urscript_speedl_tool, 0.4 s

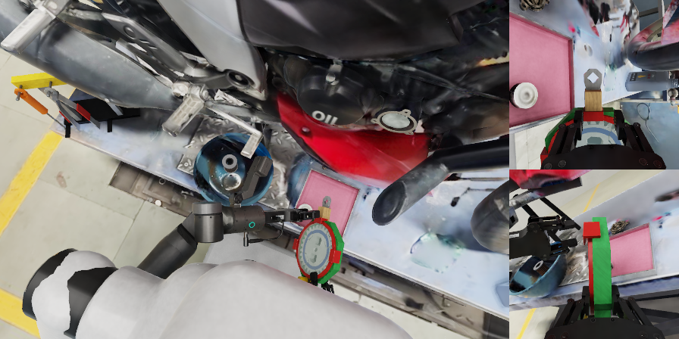R 154 786 -21, 5 17 98, 86 50 -13, 24. L 134 756 130, 89 44 14, 46 -85 -25, 38. Camera 904, 0 95 30, 100 0 0

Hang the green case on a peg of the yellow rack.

speedl(in_tool([0.002, 0.004, 0.001, 0.00, 0.00, 0.00]), a=5) # right
rq_move(255) # right
speedl(in_tool([0.000, 0.000, 0.000, 0.00, 0.00, 0.00]), a=5) # left
rq_move(119) # left
